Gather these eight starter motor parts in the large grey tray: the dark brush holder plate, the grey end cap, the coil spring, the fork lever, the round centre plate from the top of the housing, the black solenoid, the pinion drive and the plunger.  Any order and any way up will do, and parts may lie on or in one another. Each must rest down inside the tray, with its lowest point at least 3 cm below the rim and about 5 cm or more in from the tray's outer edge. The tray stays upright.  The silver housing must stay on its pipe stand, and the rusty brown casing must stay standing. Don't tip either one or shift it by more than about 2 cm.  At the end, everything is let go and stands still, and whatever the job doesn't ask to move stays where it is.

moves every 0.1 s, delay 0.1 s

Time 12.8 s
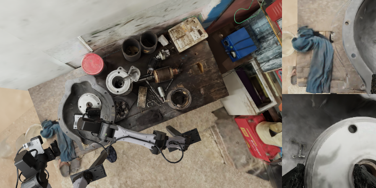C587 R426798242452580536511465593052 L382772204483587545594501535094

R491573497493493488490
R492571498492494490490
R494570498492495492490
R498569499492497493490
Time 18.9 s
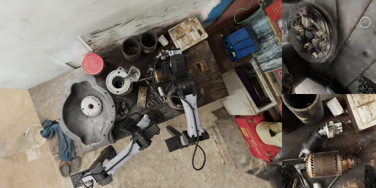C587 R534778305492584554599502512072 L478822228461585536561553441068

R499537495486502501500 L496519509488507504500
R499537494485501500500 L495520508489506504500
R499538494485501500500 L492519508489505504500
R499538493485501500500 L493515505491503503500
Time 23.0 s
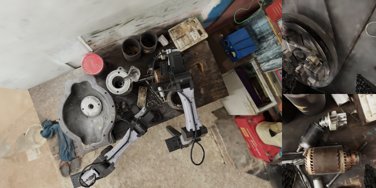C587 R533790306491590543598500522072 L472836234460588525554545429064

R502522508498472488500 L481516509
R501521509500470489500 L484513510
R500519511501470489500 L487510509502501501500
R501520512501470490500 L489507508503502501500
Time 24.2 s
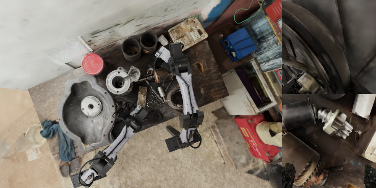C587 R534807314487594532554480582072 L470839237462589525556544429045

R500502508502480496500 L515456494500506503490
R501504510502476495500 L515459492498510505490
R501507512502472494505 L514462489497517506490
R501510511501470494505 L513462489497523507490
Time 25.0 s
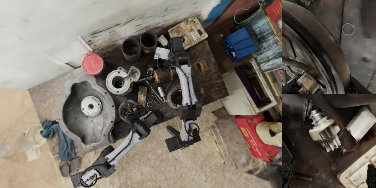C587 R535814323483594530509471595077 L482829232469591527528536411044

R498522501499471495500 L504442497507522501490
R497523500499476496500 L500449499508514500490
R496521499499480497500 L497460502508507500490
R497519499498485499500 L495468503507504501490
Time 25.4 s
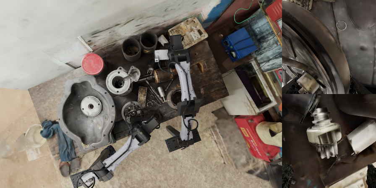C587 R535820325481595527484470594077 L484823230474591531512535407044

R496521498497489499500 L495469503507503500490
R496521496497492500500 L495469503508502500490
R496519496497494500500 L495469503508501500490
R496516495497494501500 L495469503508501500490
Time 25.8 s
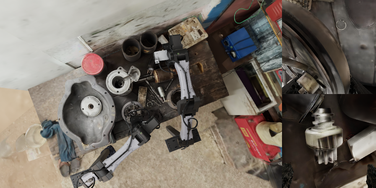C587 R534825325481595525478471593077 L484823230474591531510535407044

R495513497498495501500 L495469503508501500490
R494515496497495501500 L495469503508501500490
R494516495497495501500 L495469503508501500490
R494513494497496501500 L495468503508501499490
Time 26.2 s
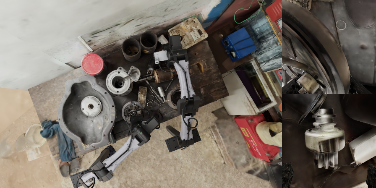C587 R534827326481595526476470592077 L484822230474591532510535407044

R495512493496496501500 L495469503508501500490
R496508494497497501500 L496472503507501500490
R496506495497497501500 L496479503506500501490
R496506494497497501500 L497482503505500501490
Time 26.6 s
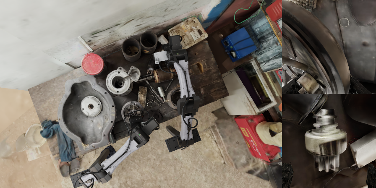C587 R534828326481595526476470592077 L484819230475591533510537407044

R496506493496497501500 L497482503506500501490
R496506493496497501500 L498482504506500500490
R496506493496497501500 L498482504506500500490
R496506493496497501500 L498482504506500500490
R496506493496497501500 L498482504506500500490
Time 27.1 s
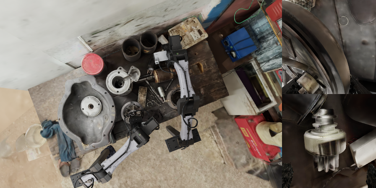C587 R534828326480595526476470592077 L484819230475591533510536407044

R496506494497497500500 L498483504506500500490
R498504495498498500500 L498483504506500500490
R499501496 L499483504506500500490
R499500496 L499485503505500500490
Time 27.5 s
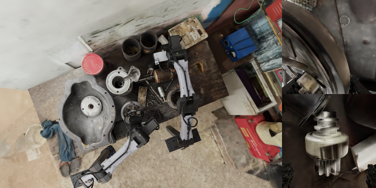C587 R534829326480595524474471592077 L483818230474591534510537408044

R499500496 L499485503505500500490
R499500496 L499485503505500500490
R499500496 L499485503504500500490
R499500496 L499486503504500500490
R499500496 L499486503504500500490
R500500496 L499486504505500499490
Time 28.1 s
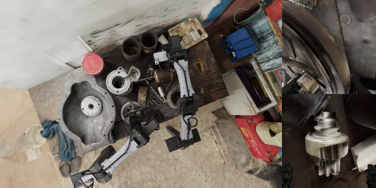C587 R534829326479595524474471592077 L483818230474590534510537408044

R500500497 L500486504505500499490
R499500497 L500486504505500499490
R499500498 L500486504505500499490
L500486504505500499490
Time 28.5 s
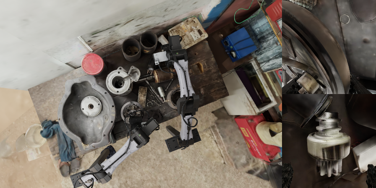C587 R534829325480595524474472592077 L483818230474590534510538408044

L500486504505500499490
L500487504504500499490
L500490503503500499490
L501494503
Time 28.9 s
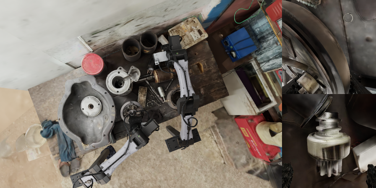C587 R534829325480595523474472592077 L483815231475589537510540409044

L501497502
L501498502
L501498502
L501498502
L501498502
L501498502
L501498502
L501498502
R498505502499500501500 L509485505505502499490
R496511504498499501500 L516472507508504497490
R494516506497498501500 L522464509511505497490
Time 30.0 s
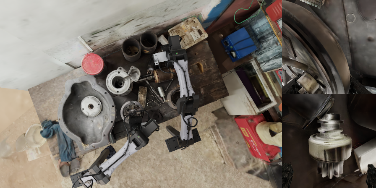C587 R533831325479595521474473593077 L486809232479588543510545411044

R494520509 L513463505510506497490
R494518510501499501500 L500466500507505498490
R495513511 L490471498504504499490
R495511512504500501500 L478470495502503498490
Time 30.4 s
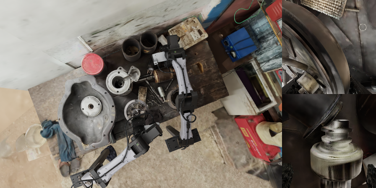C587 R532836325479596518473477593077 L488799231484586549507551414044

R496515513504500501500 L471471494501503496490
R496520512 L465476492499502496490
R496522511 L461485492496501496490
R496522511 L463495492493501496490
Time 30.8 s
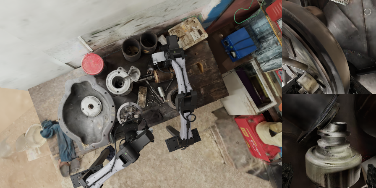C587 R531839326479596519473475593077 L477785228487584553507554416044

R497520510 L467502489491503496490
R497517510 L469506488490504495490
R497516510 L470506488490504494490
R497515510 L470505488490504493490
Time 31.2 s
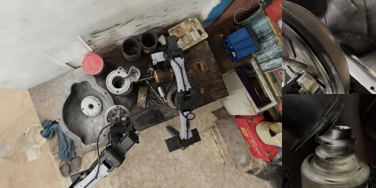C587 R531843327478596519472475593077 L462782224488587548508549413044

R497513509 L470505489490505493490
R498510508 L470508489491506493490
R498508507 L472510490491507492490
R499507507501500501460 L476522495492508491490
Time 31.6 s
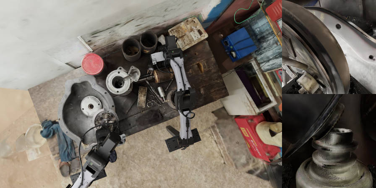C587 R530845328478596519472475593077 L447779219491589544509544411044

R499507506501500501460 L482532502494510489490
R499507505501501500460 L490538508496511488490
R500492504500501500460 L501535514496508487490
R502477503500501500460 L508528518497506486490
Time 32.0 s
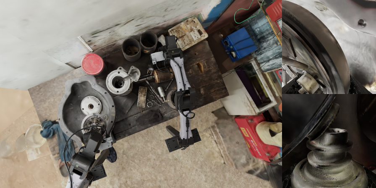C587 R530845328478596520472475593059 L433788214492593535508535407044

R503463502 L510526519496503485490
R503459503 L511523516496502486490
R505446512508501502490 L507526512494500488490
R507436518513501503490 L505529510491498488490
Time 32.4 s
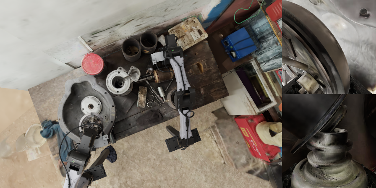C587 R531841326479597514472480594059 L430791215495595532511532406044

R507429522518501504490 L501534509488497488490
R506434523518501504490 L505530510490498489490
R506422520521502506490 L505536507488498490490
R504422520521502506490 L511532506489500490490
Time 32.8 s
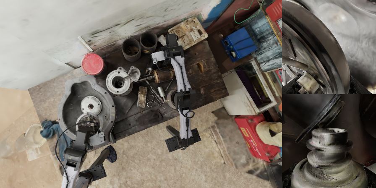C587 R531839326479597514472480594059 L425795215494596526517527405044

R503423519521501506490 L512528506491501490490
R501429520520501506490 L514524507493501490490
R501422517522501507490 L509530505490499490490
R501428517521502507490 L509530505490499490490
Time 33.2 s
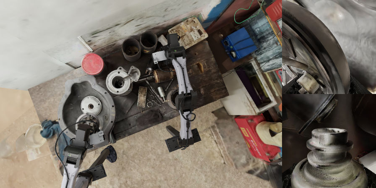C587 R532834325478596517473477593059 L425797215494597524519524405044

R502430519521502506490 L510528506490500490490
R501432524521502506490 L514525506492501490490
R501424523524502507490 L511529504490500490490
R501426522523502507490 L510529503490499490490
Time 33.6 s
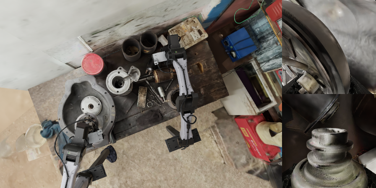C587 R532832324478596518473476593059 L423798215494598521521522405044

R501427522522502507490 L511528503490500490490
R501430524522502507490 L513526504491500490490
R496424513519502508490 L512532503490499491490
R497425513518502508490 L511531503490500490490
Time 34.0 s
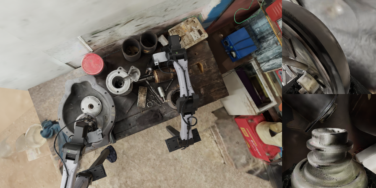C587 R532829324476595520473474593059 L422800215493598518522520404044

R497426514518502507490 L512530503491500490490
R498430514518502507490 L513526505493500490490
R494422506516502508490 L511532504491499491490
R494423508516502508490 L512531505492499491490
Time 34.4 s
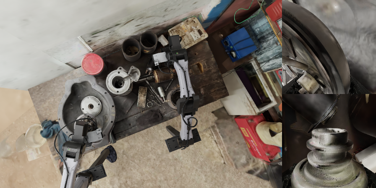C587 R531827322475595518474475593059 L421803214493599515523516404044

R495423509517502508490 L512529505492499490490
R495425513519502507490 L512525506493499490490
R495428516520502507490 L513523507494499490490
R496430516519501506490 L514523507494499490490
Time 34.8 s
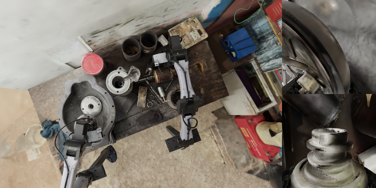C587 R531825321474595517475476594059 L421804214492599513523515404044

R492422507516501508490 L511531506492498491490
R492423507516501508490 L511530506492498491490
R492426509517501508490 L511529505492498491490
R490425499515502508490 L511531504493498491490
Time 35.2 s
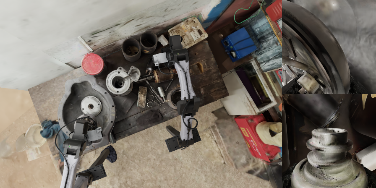C587 R531822320473595517475476594059 L420806214492599511524513404044

R491427500515502508490 L512529504494498491490
R491428502516502508490 L512527504494498491490
R487423494514501509490 L511528504493498491490
R488428497514501508490 L511527505494498491490
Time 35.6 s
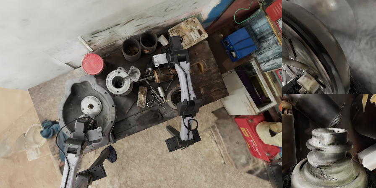C587 R530818317472595516477477595059 L420808214492599511524513404044

R485424489513500509490 L511532504493498492490
R486427493514501508490 L511530503493498492490
R489428499516501508490 L511528503493498492490
R487425492515501509490 L511525503493498491490
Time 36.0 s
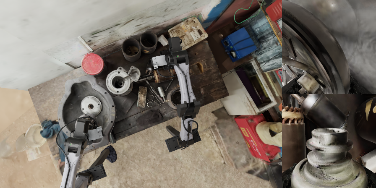C587 R528814313471595513476480595059 L420810214492599510524512404044

R489430495515501509490 L511524503494498491490
R486426485514501509490 L511524503493498491490
R487431489514501509490 L511524503493498492490
R485430481512501509490 L511524502493498492490
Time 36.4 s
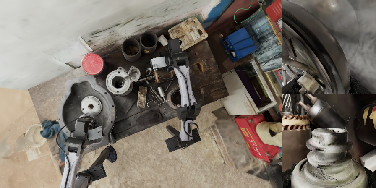C587 R526808309470594514477479595059 L420810214492599510524512404044

R484433473511501510490 L511523502493498491515
R483434465510502510490 L511523502494498491515
R482433461510502510490 L511523502494498491514
R481430462512502510490 L511510499493496492500
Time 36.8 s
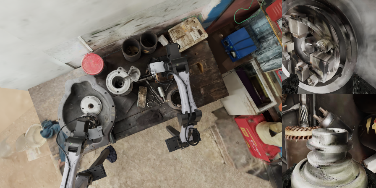C587 R522800298468594511478481596059 L421810217492599513524515404058

R481433463513502511490 L510497495492493492500
R482437463512503511490 L510485494493491492500
R487447475511503510490 L503487488493485492500
R491455489512503509490 L497495482492479492500
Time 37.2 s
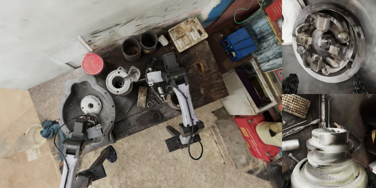C587 R518792287466593513478479595059 L421800219493598520530521407058

R494463500511503508490 L491501480493474492500
R496467503511502508490 L487502482495472491500
R496466504512502508490 L487503485497471490500
R496466504512502508490 L487504487497471490500
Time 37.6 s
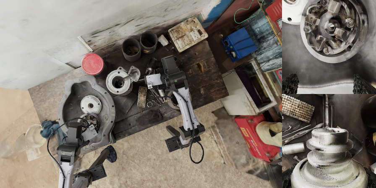C587 R518791286465593512479480596059 L414794215490596525555526421058

R496465504512501508490 L487504489498472489500
R496464505513501508490 L487504490499472488500
R495463505513501508490 L487502491500472488511
R495464505513501508490 L488501491501472487511
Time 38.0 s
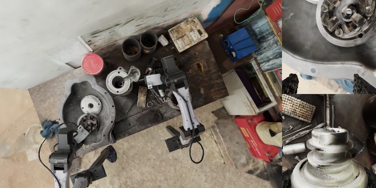C587 R518791285465593512480480596059 L406788212486594530575530441066

R495464505513501508490 L488501492501473486514
R496463505513501508490 L488501493502473486509
R495463505513501508490 L488501494502474485512
R496464505513501508490 L489500496503475484508
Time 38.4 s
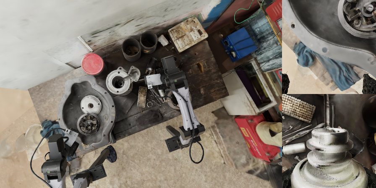C587 R518791285465593512480480596059 L400783209482592534588531463081

R495464505513501508490 L489500497504475483512
R496464505513501508490 L489500498504476482509
R495464505513501508490 L491501499505477481505
R496463505513501508490 L492501501507477480500
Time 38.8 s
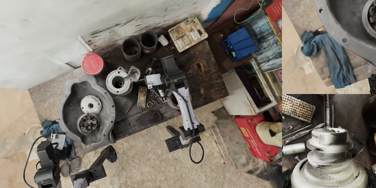C587 R518791285465593512480480596059 L391777205476589538595529492093

R495463505513501508490 L494502502507479479500
R496464505513501508490 L496503505507482479500
R495463505513501508490 L500506508506486480500
R495463505513501508490 L503509510505490480500
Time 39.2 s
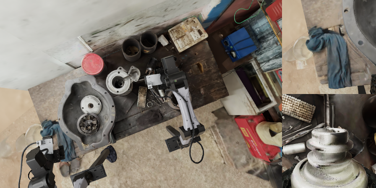C587 R518791285465593512480480596059 L385772202472587541596523517093

R495463505513501508490 L504510511504492481500
R496463505513501508490 L504510512504493482500
R496463505513501508490 L505511513504495482500
R495464505513501507490 L505512513504496482500
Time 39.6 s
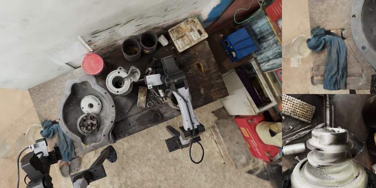C587 R518791285465593512480480596059 L382769201471586543594518528093

R495465505513501507490 L504512514504496483500
R495466506512501507490 L504511514504496483500
R496466506512501507490 L506512515503498484500
R496466506513501507490 L508513516502500485500
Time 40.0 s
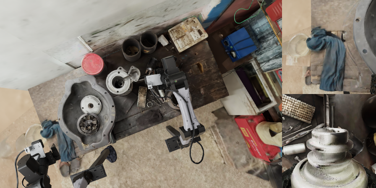C587 R518791285465593512480480596059 L381768200471585544593513535093

R496466506513501507490 L509516517501502485500
R496466506513501507490 L509517516501503486500
R496466506512501507490 L509517516500503486500
R495467506512501507490 L509517516500503486500
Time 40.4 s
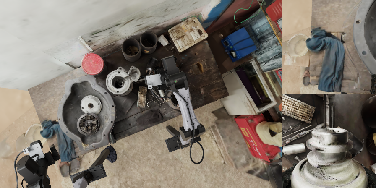C587 R518790285464592514480478596059 L381768200471585545592512536093

R495469505511500506490 L509517516500503486500
R495472506511500506490 L509517517500503486500
R496474507510500506490 L509517517500503486500
R496474507510500506490 L509517517500503486500
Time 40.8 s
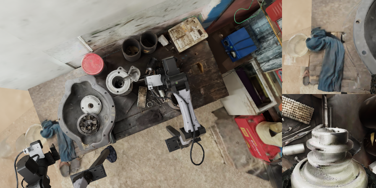C587 R517789285464592514481478596059 L381768200471585544592512536093

R495474507510500505490 L509516517500503486500
R496474507510500505490 L508517517500503487500
R496474507510500505490 L508516516500503488500
R496474507510500505490 L507515515500503488500
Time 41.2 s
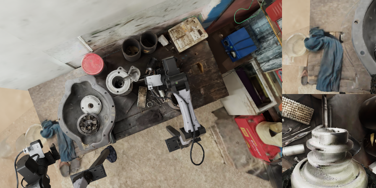C587 R517789285463592514481478596059 L381768200473585545592511537093

R496474507510500505490 L507515515500503488500
R496474507510500505490 L507515515500503488500
R496476506510500505490 L507515515500503489500
R497479505509500504490 L507515515500503489500
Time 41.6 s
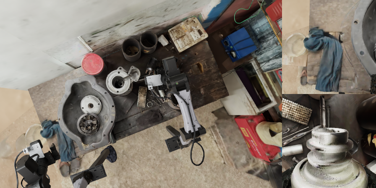C587 R517787285462591516481475595059 L381768200473585545592510537093

R497481505508500504490 L507515515500503489500
R497483506507500504490 L507515515500503489500
R497484506507500504490 L507515515500503489500
R497485506507500503490 L507515515500504489500
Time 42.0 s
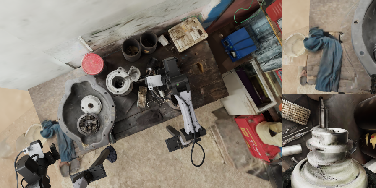C587 R517786285462591517481474595059 L381768201474585545593509537093

R497485506507500503490 L507514513500503490500
R497485506507500503490 L506511510500503492500
R497485506507500503490 L506508508501503494500
R498485506507501503490 L506508508501503494500
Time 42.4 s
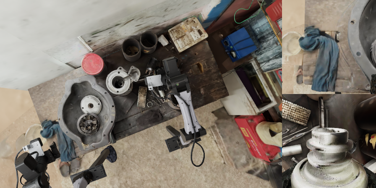C587 R517786285462591518481473595059 L382770202477587544593506536093

R498485505506501503490 L506508508501503494500
R498487504505500503490 L506508508501503494500
R498491504504500502490 L505508507500502494500
R498492503503500502490 L505508507500502494500
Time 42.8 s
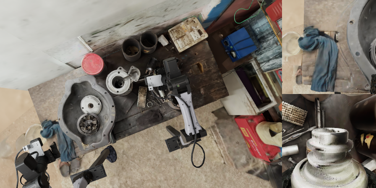C587 R517784286461590520481471594059 L382770202478587545593505536093

R498493503503500502490 L505508507500502495500
R492488491504505505490 L505508507500502495500
R485483479504510509490 L505508507500503495500
R480480468503514512490 L505508507500503495500
R474481464502516514490 L505508507500503495500
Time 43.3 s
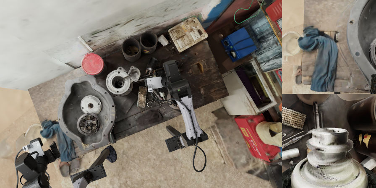C587 R513779277457586526491467594059 L382770202478587545593505536093

R471484470501518515490 L505508507500503495500
R471489477499520515490 L505508507500503495500
R468492484498521514490 L505508507500503495500
R467492489498522514490 L504507506500502495500
